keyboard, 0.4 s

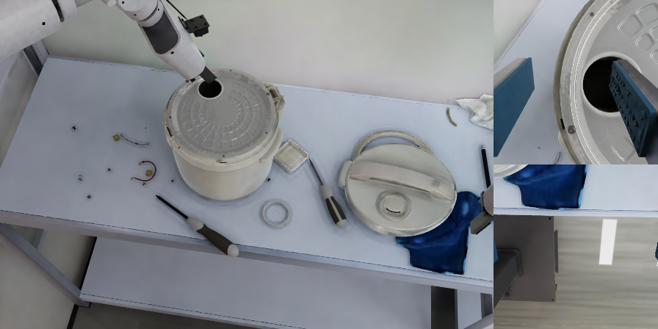R 405 771 292, -2 100 3, 99 2 -13, 94. L -79 764 604, 37 91 18, 44 0 -90, 46. Camera 983, 0 88 47, 100 0 0

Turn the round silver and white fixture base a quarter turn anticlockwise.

L> d1 f7 s1 x1
